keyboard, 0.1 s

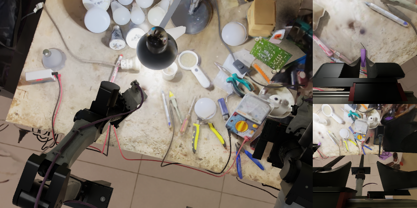R 302 839 64, 14 88 45, 96 0 -28, 87. L -107 1132 211, 46 83 32, 58 -1 -81, 17. Camera 1154, 0 98 21, 100 0 0

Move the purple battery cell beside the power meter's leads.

L> a1 r15 s2 x10
